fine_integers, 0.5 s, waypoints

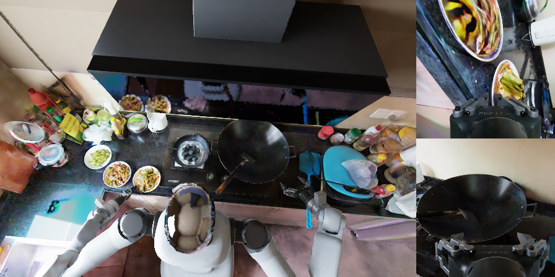R 297 -453 286, 75 33 -58, 39 -92 -1, 102. L 257 413 19, 76 -36 -54, 40 -39 83, 10. Camera -93 -42 1394, 47 2 -88, 8 -100 2
29665,-45257,28621,-25780,-5234,-13285,10180,25712,41312,1854,19938,10147,7489,1017

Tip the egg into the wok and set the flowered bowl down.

29665,-45257,28621,-25780,-5234,-13285,10180,25887,41124,2206,19982,10223,7495,0
